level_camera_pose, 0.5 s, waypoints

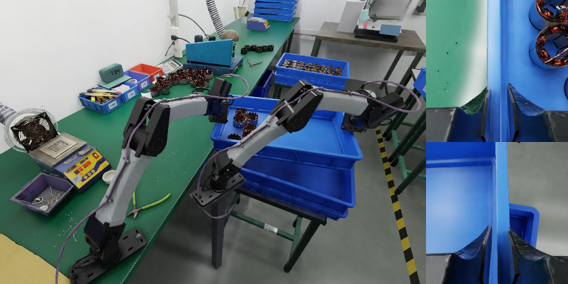R 547 530 717, 20 51 84, 97 3 -25, 18. L 34 548 781, 19 61 77, 97 0 -24, 17. Camera 815, 0 65 76, 100 0 0
R637633429520551584597503475018 L508637445519561577597500476017

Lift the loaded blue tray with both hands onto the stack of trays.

R642638415528552581593505464000 L518630448532552579593499463000
